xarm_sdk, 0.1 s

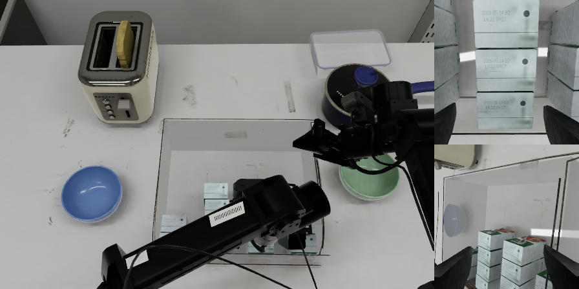R 372 -166 190, 25 70 -67, 8 -70 -71, 70. L 218 -68 106, 13 3 -99, -1 -100 -3, 75. Camera -24 6 898, 50 1 -87, 0 -100 -1
right.set_servo_cartesian([371.5, -166.3, 189.6, -133.2, -13.3, -7.4])
right.set_gripper_position(677)
left.set_servo_cartesian([217.8, -68.3, 105.9, -178.3, -7.2, -0.8])
left.set_gripper_position(726)

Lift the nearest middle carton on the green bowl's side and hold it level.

right.set_servo_cartesian([371.4, -166.3, 189.8, -133.2, -13.3, -7.5])
right.set_gripper_position(678)
left.set_servo_cartesian([216.6, -71.5, 86.2, -178.8, -7.6, -1.4])
left.set_gripper_position(709)
